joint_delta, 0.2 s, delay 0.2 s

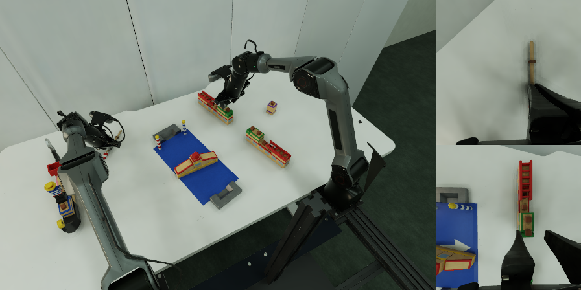R joints 13 123 -97 -2 49 -1, 490 -203 107, 29 7 -95, 24 -97 0, 48. L joints 3 154 -132 -19 58 55, 579 270 17, 27 -26 -93, -70 -71 0, 6. Camera -179 207 804, 55 -30 -78, -48 -88 0

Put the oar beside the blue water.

R501504500499504504501 L466375645515471435494
